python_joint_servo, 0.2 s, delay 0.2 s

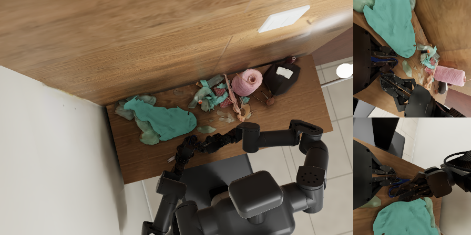R joints -35 -38 77 -122 -13 45 35, 228 84 23, -14 63 -77, 98 22 0, 7. L joints 33 37 -11 -143 11 50 -13, 286 121 41, 52 -47 -71, -67 -74 0, 17. Camera 336 184 1496, 6 -1 -100, -26 -97 0
right.servo_j([-0.618, -0.665, 1.343, -2.137, -0.226, 0.788, 0.607])
right.gripper.move(0.007)
left.servo_j([0.575, 0.648, -0.195, -2.492, 0.192, 0.877, -0.219])
left.gripper.move(0.017)

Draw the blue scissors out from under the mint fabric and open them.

right.gripper.move(0.000)
left.servo_j([0.546, 0.634, -0.232, -2.440, 0.178, 0.850, -0.214])
